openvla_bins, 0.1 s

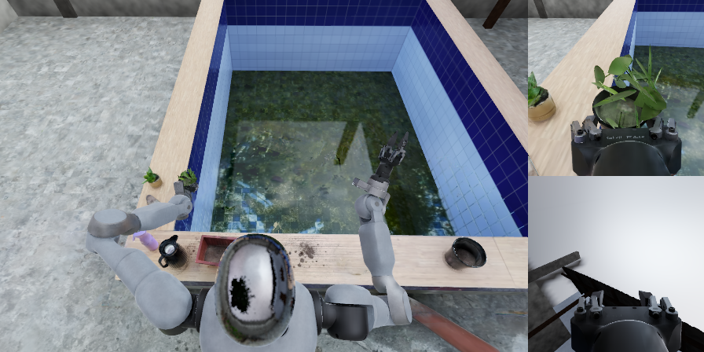R 500 -154 1010, 36 -92 -16, 14 22 -96, 58. L -404 36 1469, -14 -32 94, 99 -13 10, 74. Camera 1330, -1 -56 -83

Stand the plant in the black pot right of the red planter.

128 128 128 128 128 128 146 158 131 127 127 138 135 82
